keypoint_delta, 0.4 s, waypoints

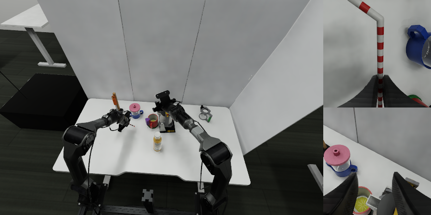R 10 666 589, -39 51 76, 87 -7 49, 38. L -209 849 549, 8 91 40, 38 -40 84, 5. Camera 938, 3 77 63, 100 -3 0

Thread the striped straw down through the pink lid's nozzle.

R467514515482486495489498500 L498441518535432569522434601
